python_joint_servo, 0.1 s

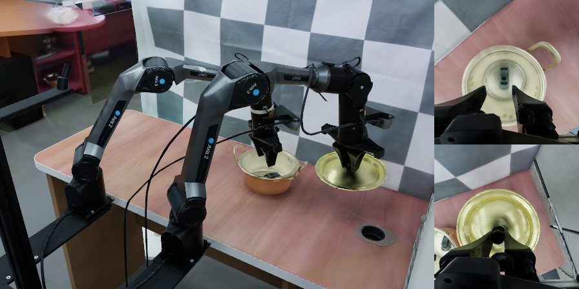R joints -40 108 -91 2 67 -16, 339 -397 140, 18 -9 -98, -35 -94 2, 23. L joints -46 124 -104 3 67 -10, 345 -170 81, 12 -10 -99, -59 -81 1, 52. Camera -562 -602 666, 73 48 -48, 55 -83 1
right.servo_j([-0.694, 1.886, -1.589, 0.037, 1.173, -0.282])
right.gripper.move(0.023)
left.servo_j([-0.810, 2.166, -1.824, 0.054, 1.169, -0.172])
left.gripper.move(0.052)

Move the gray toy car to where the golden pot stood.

right.servo_j([-0.701, 1.883, -1.604, 0.035, 1.191, -0.289])
right.gripper.move(0.009)
left.servo_j([-0.818, 2.199, -1.840, 0.053, 1.180, -0.179])
left.gripper.move(0.051)
